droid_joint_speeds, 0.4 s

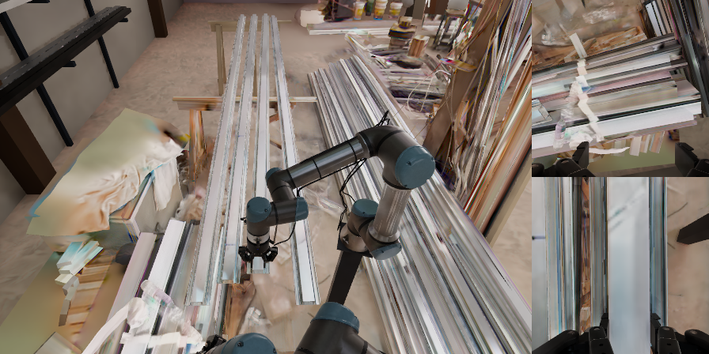R joints 120 -85 107 -112 -90 -75, 365 -12 940, 1 0 -100, -96 -27 -1, 42. L joints 72 -127 112 -103 -82 -15, 369 434 1175, 48 -1 -88, 2 100 -1, 88. Camera 167 571 1920, 21 -72 -67, -96 -29 1

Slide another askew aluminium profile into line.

[0.03, 0.01, -0.01, 0.00, 0.00, 0.03, 0.98, 0.00, 0.00, 0.00, 0.00, 0.00, 0.00, 0.00]
